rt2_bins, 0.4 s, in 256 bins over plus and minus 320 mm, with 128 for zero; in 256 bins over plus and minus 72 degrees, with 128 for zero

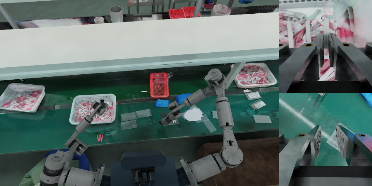R 409 -193 90, 36 13 -92, 59 -80 12, 24. L 577 262 57, 42 -4 -91, -9 -100 0, 7. Camera -144 17 1295, 56 -4 -83, -8 -100 -1

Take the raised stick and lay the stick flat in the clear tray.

0 128 136 133 127 124 141 172 126 126 136 128 127 115 248
